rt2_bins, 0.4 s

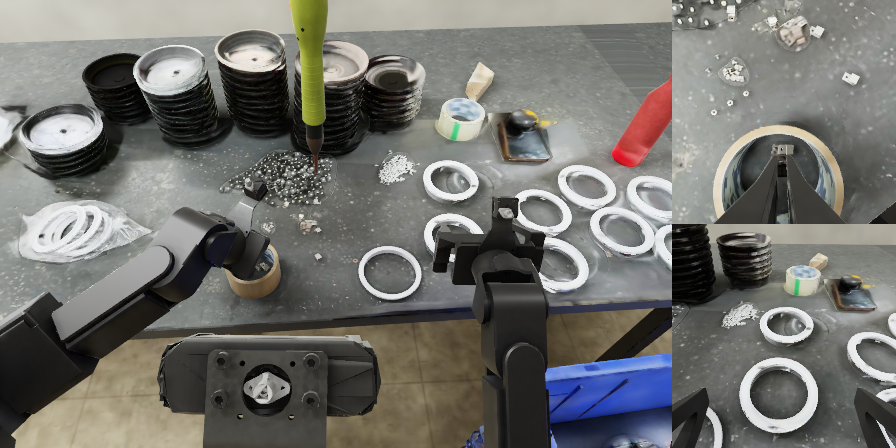R 449 -231 132, 94 -1 -33, 0 -100 3, 99. L 451 112 59, 46 -28 -84, -49 -87 2, 6. Camera 22 -28 665, 63 1 -78, 3 -100 0

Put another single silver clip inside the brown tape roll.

0 128 128 128 128 128 128 2 134 128 114 129 129 127 244
